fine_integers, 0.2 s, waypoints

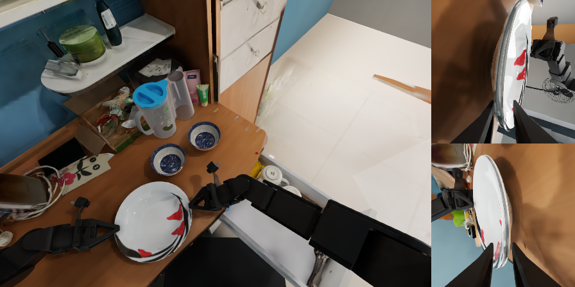R 348 102 52, -21 88 -42, 15 -40 -91, 22. L 279 326 47, 23 -89 -39, 9 -38 92, 22. Base. Camera 218 26 646, 50 2 -86, 1 -100 -2
34812,10174,5203,-19863,-2904,1183,2228,27870,32640,4722,19587,2367,1652,2193,0,0,0

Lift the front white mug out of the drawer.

35168,8018,6067,-20182,-3119,990,2284,27590,34386,5669,19643,2353,1853,2252,0,0,0
